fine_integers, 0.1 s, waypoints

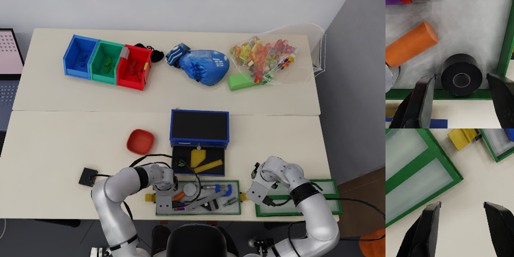R 261 -203 108, 1 0 -100, 52 85 1, 38. L 242 96 25, 0 -1 -100, -5 100 -1, 44. Camera 63 20 1018, 37 0 -93, 3 -100 2
26133,-20261,10776,8507,30129,120,3801,24192,9572,2478,733,-31394,160,4380

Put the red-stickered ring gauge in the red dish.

26175,-20273,10746,8553,30149,183,3796,24355,9650,2209,862,-31445,111,4332
